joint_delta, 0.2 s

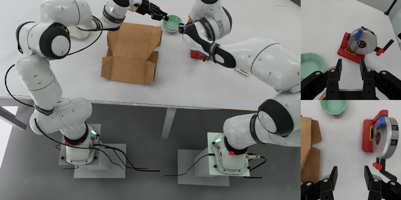R joints 10 -20 20 -131 -1 128 35, 448 -140 237, 31 4 -95, -3 -100 -5, 52. L joints 23 23 -57 -108 -57 137 84, 582 -16 215, 3 -88 -47, -93 -19 30, 38. Camera -313 19 1129, 41 2 -91, 6 -100 1

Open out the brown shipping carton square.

R515534525523521466536499 L566417490441453450455501
